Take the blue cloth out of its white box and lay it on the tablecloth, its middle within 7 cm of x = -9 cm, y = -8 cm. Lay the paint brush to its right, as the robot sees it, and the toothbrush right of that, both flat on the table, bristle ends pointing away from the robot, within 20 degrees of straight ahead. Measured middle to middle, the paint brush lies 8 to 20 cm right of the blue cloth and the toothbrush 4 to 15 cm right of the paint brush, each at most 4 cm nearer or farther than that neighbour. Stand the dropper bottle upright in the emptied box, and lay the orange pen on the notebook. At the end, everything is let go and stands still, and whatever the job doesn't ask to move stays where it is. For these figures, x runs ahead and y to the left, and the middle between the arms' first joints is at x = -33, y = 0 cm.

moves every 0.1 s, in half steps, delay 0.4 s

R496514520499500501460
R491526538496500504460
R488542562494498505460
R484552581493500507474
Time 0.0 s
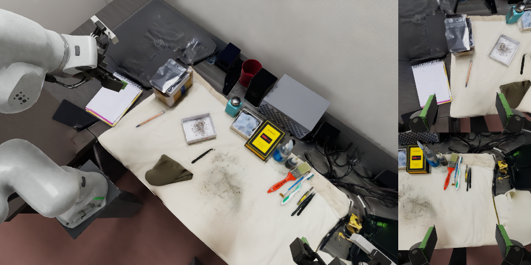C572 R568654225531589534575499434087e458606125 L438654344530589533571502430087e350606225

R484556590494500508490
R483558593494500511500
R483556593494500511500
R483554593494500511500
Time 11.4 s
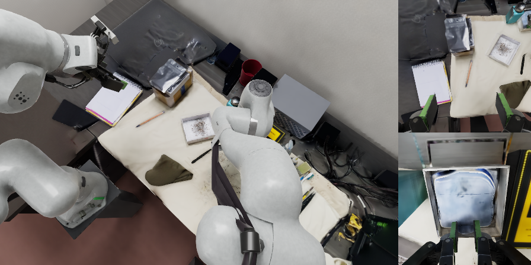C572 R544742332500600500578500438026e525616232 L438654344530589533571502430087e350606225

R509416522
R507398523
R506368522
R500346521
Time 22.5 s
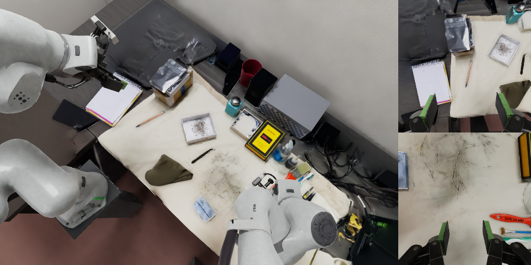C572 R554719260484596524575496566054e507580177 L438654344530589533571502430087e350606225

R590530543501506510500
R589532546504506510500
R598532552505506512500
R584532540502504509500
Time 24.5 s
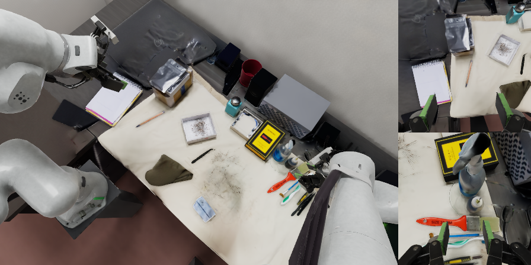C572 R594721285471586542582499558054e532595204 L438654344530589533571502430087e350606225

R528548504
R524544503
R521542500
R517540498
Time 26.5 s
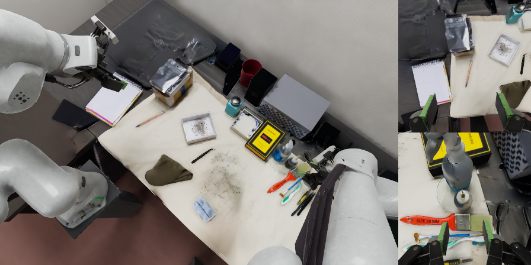C572 R601728287470586541582501558054e538601209 L438654344530589533571502430087e350606225

hold
hold
hold
hold
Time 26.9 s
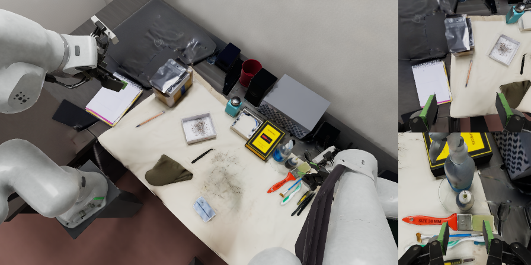C572 R600728286470586541582501557054e538601209 L438654344530589533571502430087e350606225

R492516515
R483532529
R475542541
R475550547
R479550546
R486546542
R494540538
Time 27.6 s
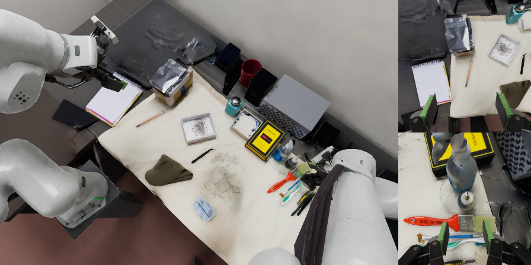C572 R598729287470586541581501558054e538601209 L438654344530589533571502430087e350606225

R498532537
R504524534504506502500
R505522536506506500500
R505522539506506500500
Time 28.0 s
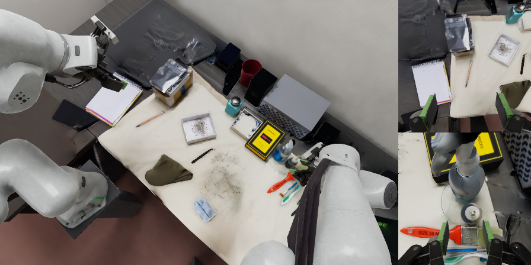C572 R594734291470587538581502559054e537603211 L438654344530589533571502430087e350606225

R502524541506506500500
R502526541506504500500
R502526538504504502500
R504526534504506502500
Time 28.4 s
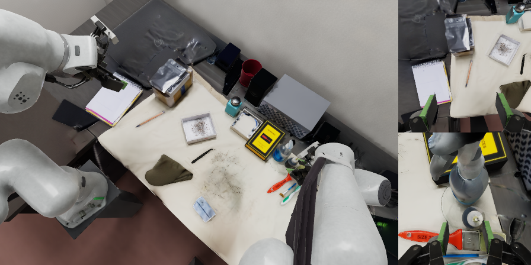C572 R592736292470587538580502559054e538604212 L438654344530589533571502430087e350606225

R505524530504506502500
R507522529504506502500
R508518530504506502500
R510516529504506502500
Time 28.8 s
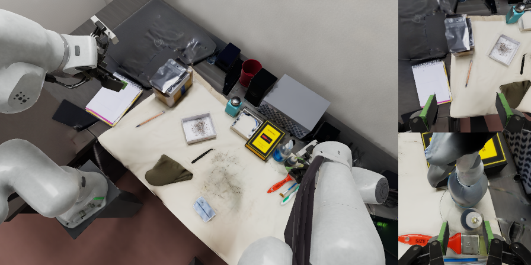C572 R592736293470587538580502560054e538604213 L438654344530589533571502430087e350606225

R510514526504504502460
R508512517503502500460
R504506510503500500460
R503502503501500499462
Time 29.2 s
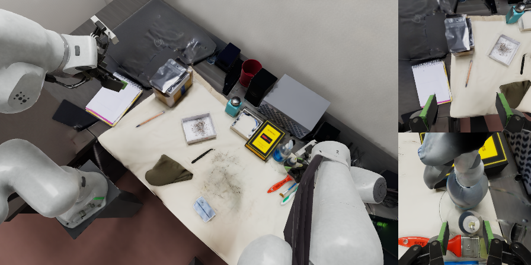C572 R591738294470587539581502559054e538605214 L438654344530589533571502430087e350606225

R497502497500500500463
R499500496500498500463
R497502494500498500463
R497502494
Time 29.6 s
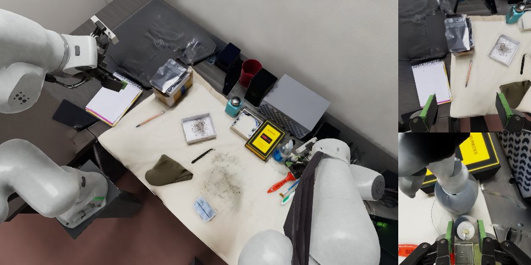C572 R593739298470586541582501557037e539607216 L438654344530589533571502430087e350606225

R497502494
R497502494
R497502494
R497502494
R497502494
R497502494
R497502494
R497500494
R499500496
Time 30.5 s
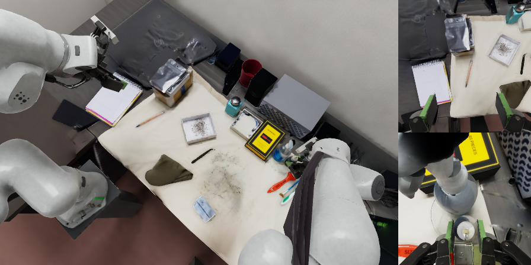C572 R593739298470586541582501558036e539607216 L438654344530589533571502430087e350606225

R499500496
R499500496
R499500496
R499500496
R499500496
R499500496
R497500497
R497500497
R497500497
R497500497
R497480497
R497460497
R497442481
R499426469
R493418447499502499490
R487416428500504497490
R484428437
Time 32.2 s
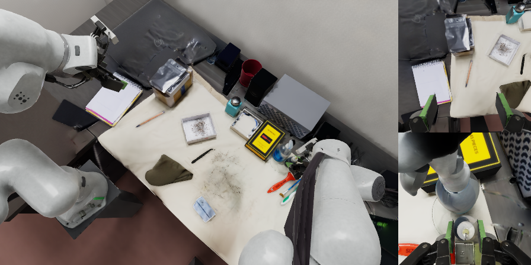C572 R592739297470586541582501558036e539606215 L438654344530589533571502430087e350606225

R464442436500510497490
R451452439500516497490
R440460438500522497490
R450462459502520496490
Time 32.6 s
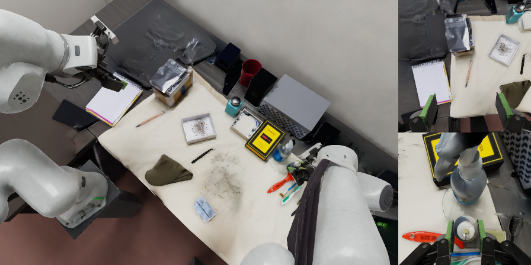C572 R592733289470586541583502556036e536601210 L438654344530589533571502430087e350606225

R439458482503524497490
R429456504504530496490
R418456514504534496490
R416456538502536496490
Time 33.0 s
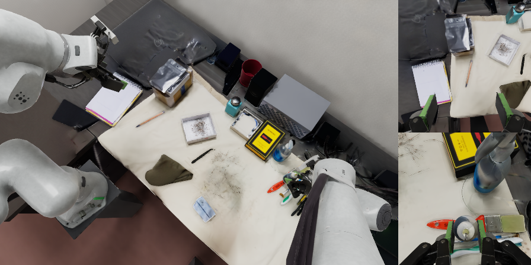C572 R585730278472587541586503551036e531594203 L438654344530589533571502430087e350606225

R420456558503534497490
R429454577503534497490
R454458568504526499490
R459462574504526499490
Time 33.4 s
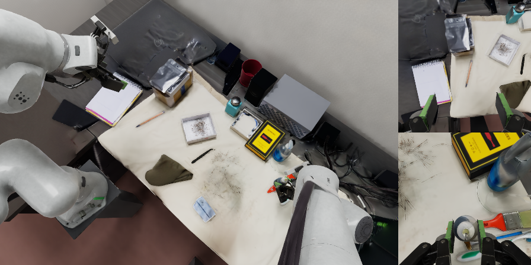C572 R574729275478587544591502541036e524589198 L438654344530589533571502430087e350606225

R461464580506528500490
R457464590506530500490
R464466580504526499490
R468468593504526499490
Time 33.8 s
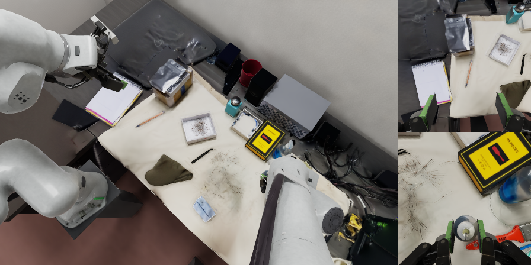C572 R563727282484588545595502530036e518587198 L438654344530589533571502430087e350606225

R476470605507528499490
R479472615507530499490
R486478628507532502490
R491484634507532502490
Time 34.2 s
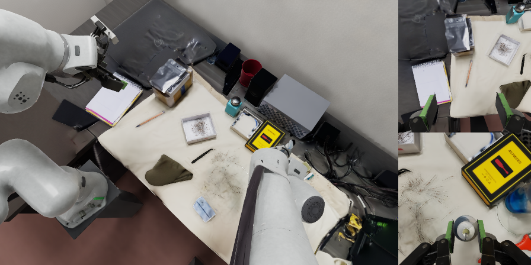C572 R555726290490588546598501520036e514587200 L438654344530589533571502430087e350606225

R497488629506528500490
R504490631504526499490
R508490632504528499490
R511486627504526499490
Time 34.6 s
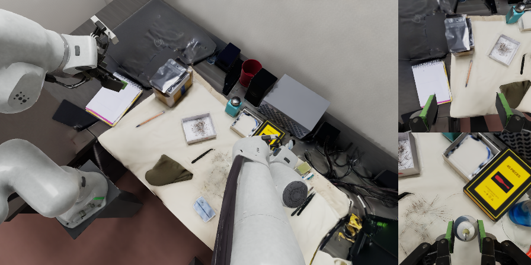C572 R550724302495587548600501507036e513589204 L438654344530589533571502430087e350606225

R512486631506526497490
R512484634506526497490
R511482627506526497490
R509492624506524497490
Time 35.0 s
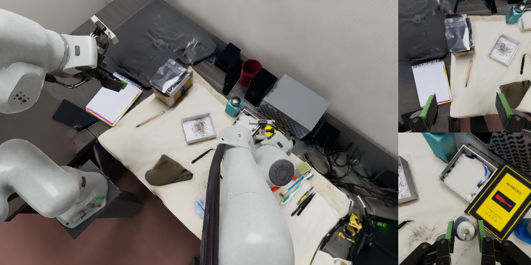C572 R549724313500588548600502497036e512592211 L438654344530589533571502430087e350606225

R506500618506522497490
R504500598506516497490
R505510578506510497490
R506514561506506497490
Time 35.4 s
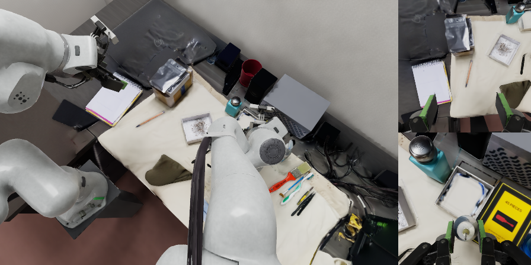C572 R550725326505588547599502486036e509598219 L438654344530589533571502430087e350606225

R508514551506504497490
R506502548507504499490
R504498547507504499490
R504494547510504499490
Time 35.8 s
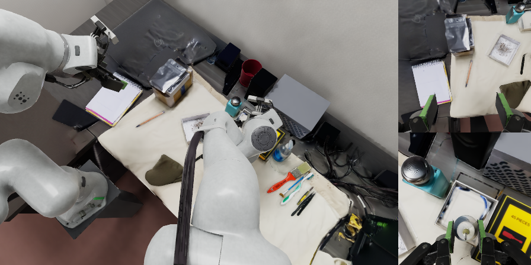C572 R550729334509588547598501480036e506603226 L438654344530589533571502430087e350606225

R503492546510504499490
R502488544510504499490
R502490544509502498490
R502490544509502498490
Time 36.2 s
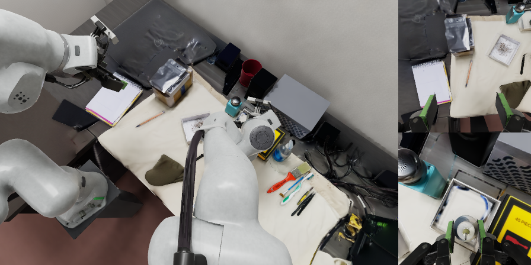C572 R550734335509589546598500479036e507606229 L438654344530589533571502430087e350606225

R502496544507502499490
R502496541507502499490
R502496541507502499490
R501496540507502499490
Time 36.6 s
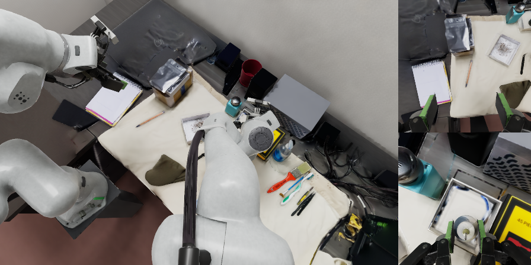C572 R550736335510588546598500479036e508608230 L438654344530589533571502430087e350606225

R501496540507502499490
R501496540507502499490
R501496540507502499490
R501496534
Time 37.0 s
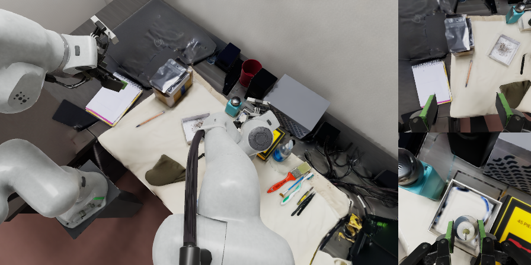C572 R551736336510588546598500478036e508608230 L438654344530589533571502430087e350606225

R501496526
R501496516
R500496506
R499496499
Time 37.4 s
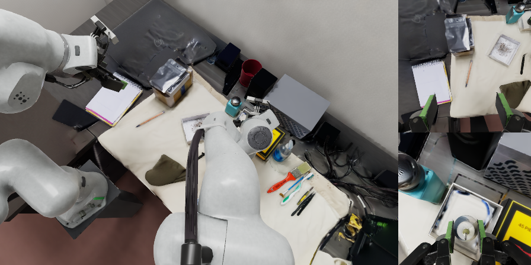C572 R551736338510587548598500478036e508609231 L438654344530589533571502430087e350606225

R499496496
R499496496
R499496496
R499496496
